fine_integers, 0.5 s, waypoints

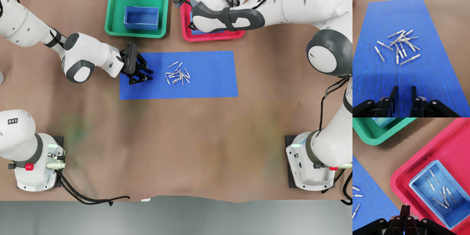R 479 -100 114, 0 0 -100, 81 -58 0, 2. L 313 104 17, -7 -69 -72, -99 11 0, 24. Camera -158 -23 1257, 23 1 -97, 0 -100 -1
47890,-10025,11448,-27898,-14389,47,230,31315,10426,1720,16634,-18486,6731,2404

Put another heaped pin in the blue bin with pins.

54617,-11080,7717,-26175,-17359,-31,5,31481,10422,1509,16646,-18448,6772,2432
